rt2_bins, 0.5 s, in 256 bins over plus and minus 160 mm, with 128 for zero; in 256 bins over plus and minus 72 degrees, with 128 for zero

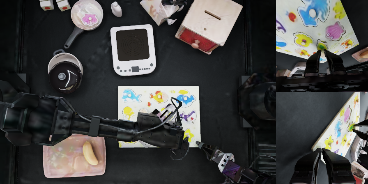R -153 -228 24, 39 63 -67, 36 57 74, 0. L -61 -51 31, 15 21 -97, -70 71 5, 9. Camera -12 3 677, 7 -2 -100, 1 -100 2

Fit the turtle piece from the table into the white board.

0 128 128 128 128 128 128 255 128 129 124 120 133 127 255
